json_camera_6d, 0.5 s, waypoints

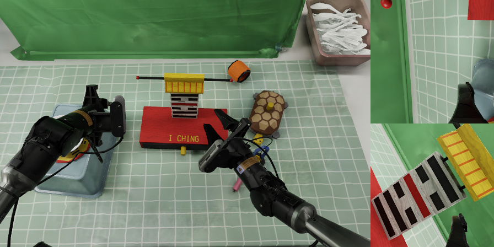R 71 -6 689, -47 -71 52, 47 -70 -54, 47. L -198 -36 709, 19 -26 95, -1 96 27, 23. Camera 848, -2 -45 -89
{"right": {"position": [0.071, -0.006, 0.689], "rotation": [-0.751, 0.010, -0.661, 0.467, -0.700, -0.540], "gripper": 0.047}, "left": {"position": [-0.198, -0.036, 0.709], "rotation": [0.982, 0.058, -0.178, -0.007, 0.963, 0.270], "gripper": 0.023}}

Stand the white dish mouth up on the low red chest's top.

{"right": {"position": [0.090, 0.003, 0.672], "rotation": [-0.394, -0.470, -0.790, 0.782, -0.623, -0.020], "gripper": 0.048}, "left": {"position": [-0.302, 0.067, 0.743], "rotation": [0.999, -0.035, -0.013, 0.037, 0.971, 0.238], "gripper": 0.024}}
